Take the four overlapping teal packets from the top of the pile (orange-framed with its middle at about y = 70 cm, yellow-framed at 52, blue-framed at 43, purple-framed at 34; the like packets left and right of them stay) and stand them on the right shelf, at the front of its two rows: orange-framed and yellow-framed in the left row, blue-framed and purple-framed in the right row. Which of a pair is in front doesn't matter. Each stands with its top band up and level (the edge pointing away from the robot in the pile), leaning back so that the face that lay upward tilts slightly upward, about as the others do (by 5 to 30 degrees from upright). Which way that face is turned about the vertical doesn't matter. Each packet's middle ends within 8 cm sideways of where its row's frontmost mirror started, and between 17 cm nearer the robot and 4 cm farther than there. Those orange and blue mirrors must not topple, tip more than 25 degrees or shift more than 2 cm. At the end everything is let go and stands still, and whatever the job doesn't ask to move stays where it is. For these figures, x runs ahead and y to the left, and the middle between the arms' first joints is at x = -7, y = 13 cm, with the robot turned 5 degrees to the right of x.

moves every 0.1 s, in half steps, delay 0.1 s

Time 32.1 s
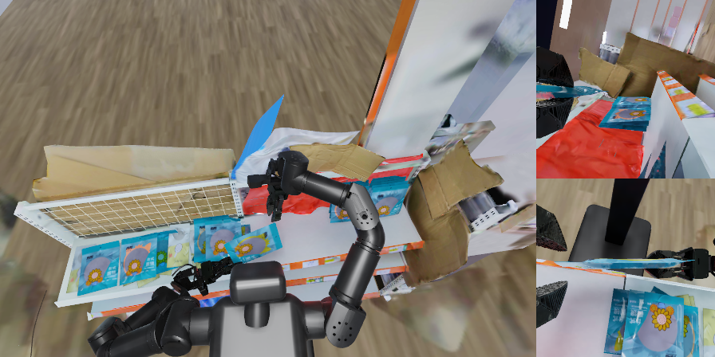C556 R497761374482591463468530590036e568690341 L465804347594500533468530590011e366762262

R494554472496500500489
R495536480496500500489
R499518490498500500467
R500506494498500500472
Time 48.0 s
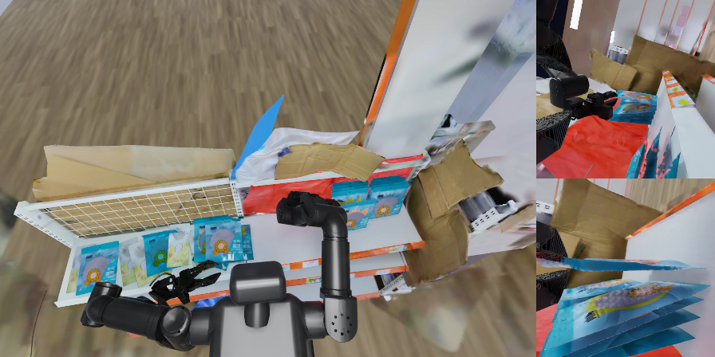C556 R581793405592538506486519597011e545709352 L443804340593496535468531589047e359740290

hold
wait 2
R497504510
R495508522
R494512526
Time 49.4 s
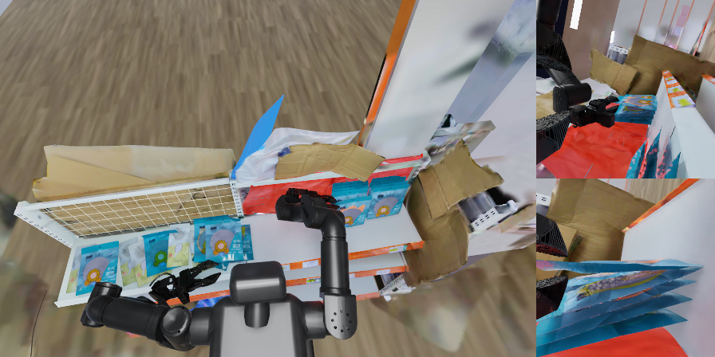C556 R580797411592539506486519597024e545716353 L443804340593496535468531589047e359740290

hold
hold
R470498496
R440494492
R411484478500498500512
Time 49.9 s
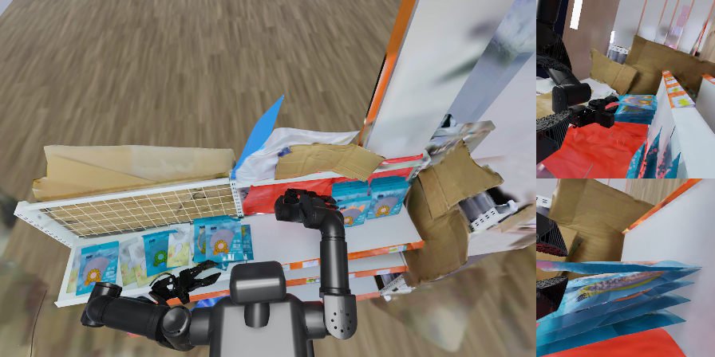C556 R577796410592538506486519597024e543716353 L443804340593496535468531589047e359740290

R402474461500498500512
R421468459500498500509
R443464460
R474478476
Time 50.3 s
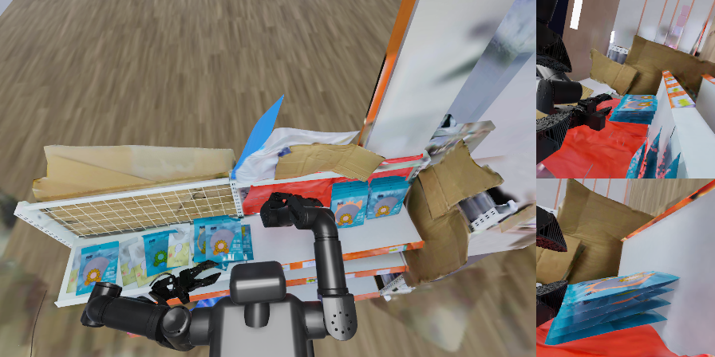C556 R561791402592538506486520597035e536713353 L443804340593496535468531589047e359740290

R490492495
hold
hold
hold
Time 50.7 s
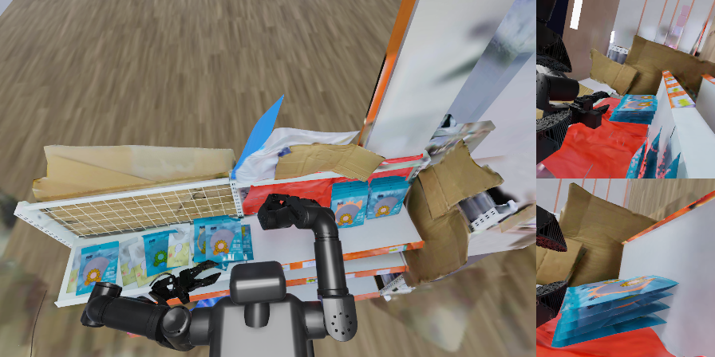C556 R558790400592538506486520597035e536711352 L443804340593496535468531589047e359740290

hold
hold
hold
hold
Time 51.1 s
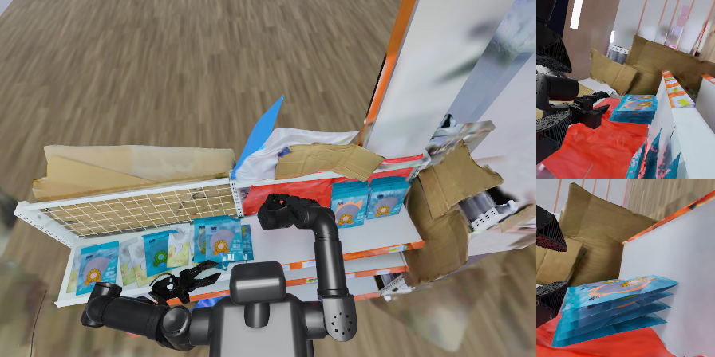C556 R558790400592538506486519597035e536711352 L443804340593496535468531589047e359740290

hold
hold
hold
hold
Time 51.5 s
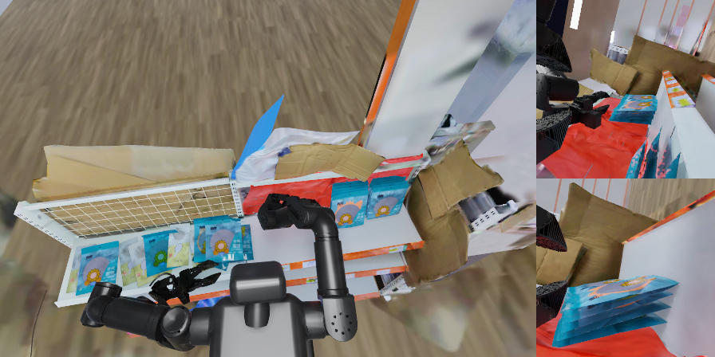C556 R558790401592538506486519597035e536711352 L443804340593496535468531589047e359740290

hold
hold
hold
hold
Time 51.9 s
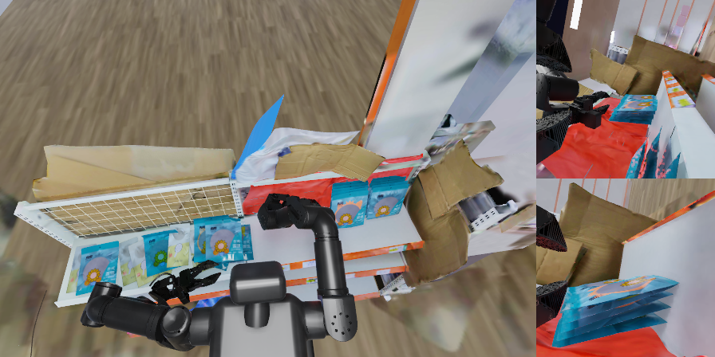C556 R558790401592538506486519597035e536711352 L443804340593496535468531589047e359740290

done
